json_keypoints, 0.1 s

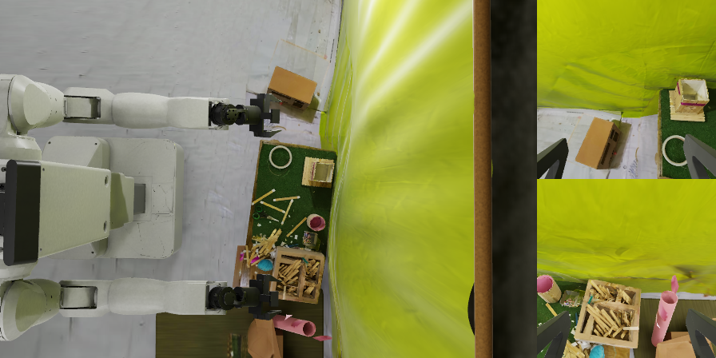R 605 -288 455, 80 -9 -59, 0 -99 15, 89. L 593 285 437, 78 9 -62, -1 -99 -15, 90. Base. Camera 554 46 1999, 1 2 -100, 100 2 1
{"right": {"points": [508.6, -277.6, 526.2, 604.6, -234.2, 447.0, 604.6, -342.0, 462.8]}, "left": {"points": [499.5, 274.9, 511.6, 591.9, 231.1, 428.4, 593.5, 339.4, 445.2]}, "base": [0.0, 0.0, 0.000]}

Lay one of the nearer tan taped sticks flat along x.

{"right": {"points": [508.6, -277.7, 526.2, 604.6, -234.3, 447.0, 604.5, -342.1, 462.9]}, "left": {"points": [499.6, 274.9, 511.7, 592.0, 231.2, 428.4, 593.5, 339.2, 445.2]}, "base": [10.1, 0.0, 0.000]}
